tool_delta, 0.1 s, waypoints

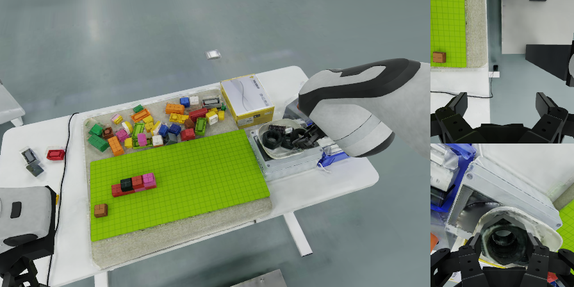R 253 636 462, -28 91 30, -67 4 -75, 52. L -292 505 100, 1 100 -3, 29 -3 -96, 85. Camera 809, 0 82 57, 100 0 0

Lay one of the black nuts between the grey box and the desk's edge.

R487496483501500500460
